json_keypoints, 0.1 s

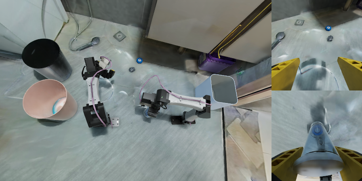R 65 -29 168, -6 -3 -100, 93 -37 -5, 74. L 369 293 197, 63 -44 -64, -58 -81 -1, 93. Camera -119 185 1045, 34 -10 -93, -4 -99 10
{"right": {"points": [72.0, -25.5, 287.9, 21.0, -12.1, 170.3, 108.0, -46.4, 166.0]}, "left": {"points": [294.1, 346.4, 274.1, 336.4, 247.1, 196.9, 402.3, 339.3, 197.6]}}

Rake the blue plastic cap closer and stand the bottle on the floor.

{"right": {"points": [72.8, -21.9, 266.8, 35.5, -23.1, 147.4, 100.7, -49.5, 148.0]}, "left": {"points": [294.0, 346.5, 273.8, 336.0, 246.8, 196.7, 402.4, 339.6, 197.3]}}
